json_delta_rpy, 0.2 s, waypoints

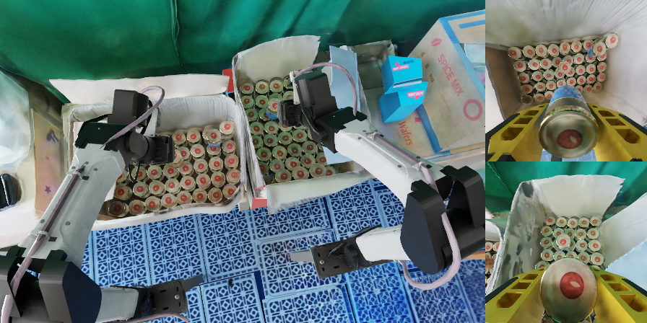R 402 -210 306, 65 1 -76, 0 -100 -1, 47. L 348 166 314, 26 -8 -96, -18 -98 4, 48. Camera 52 10 992, 31 -7 -95, -22 -98 0

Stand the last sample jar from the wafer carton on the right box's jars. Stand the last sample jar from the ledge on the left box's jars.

{"right": {"position": {"x": 12.0, "y": 12.4, "z": -18.3}, "rotation": {"roll": -1.1, "pitch": -2.1, "yaw": -3.6}, "grip": 0.02}, "left": {"position": {"x": 0.4, "y": 3.4, "z": -30.9}, "rotation": {"roll": 1.9, "pitch": -1.7, "yaw": 1.9}, "grip": 0.05}}
